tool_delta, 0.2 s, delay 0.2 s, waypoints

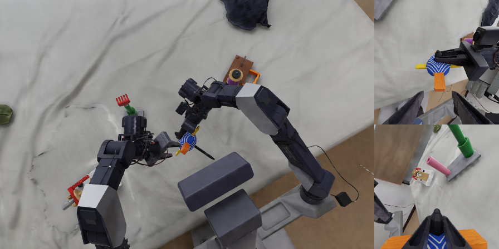R -27 915 162, -55 63 -55, 21 74 64, 20. L -46 836 97, 65 76 10, 58 -57 59, 49. Camera 1070, 0 98 21, 100 0 0

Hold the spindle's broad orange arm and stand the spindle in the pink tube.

R499500499501500501480 L497509507499499497501
